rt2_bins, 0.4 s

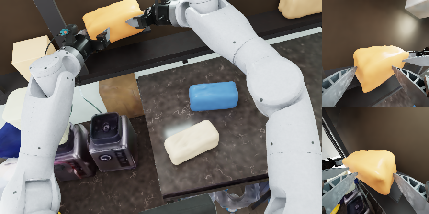R 723 -35 391, 61 73 -29, 70 -68 -24, 83. L 701 97 385, 87 -47 -17, -45 -88 13, 83. Camera -14 3 876, 59 -6 -81, -23 -97 -10

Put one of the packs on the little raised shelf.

0 136 126 122 128 128 128 2 136 130 122 128 128 128 0
